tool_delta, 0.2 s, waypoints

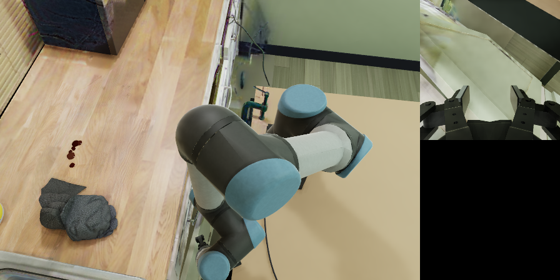R -12 1174 359, -8 91 40, 40 39 -83, 50. Camera 959, 0 83 56, 100 0 0

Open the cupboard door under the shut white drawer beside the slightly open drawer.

R488495495505499508501
